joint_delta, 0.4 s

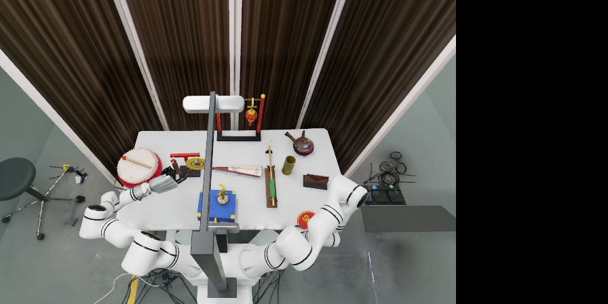R joints 50 -63 -39 -122 -55 43 -116, 159 -398 50, 10 -77 -64, 4 64 -77, 38, tips -11 93 121, -27 124 146, -23 74 84, -38 78 71, -54 82 61. L joints -27 -81 -18 -51 141 103 39, 378 210 306, 87 -39 -31, -27 -89 37, 90, tips -3 77 137, 9 151 150, 15 79 82, 32 81 74, 49 84 68. Camera -158 -37 1309, 53 2 -85, 1 -100 -2

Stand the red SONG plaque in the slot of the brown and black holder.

R534354451479658639276497 L500500500500500500500505t500500500i500499500
